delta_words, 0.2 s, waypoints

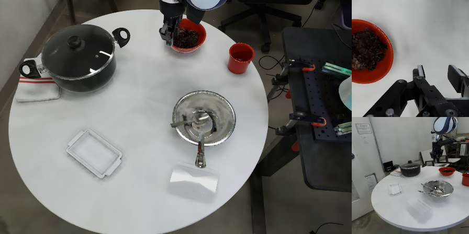R -7 626 609, -1 100 2, -39 2 -92, 40. Camera 814, 1 89 46, 100 -1 0

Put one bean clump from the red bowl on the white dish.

R left 14 down 11 away 66 tipnear 1 cw 8 tipright 1 close 1
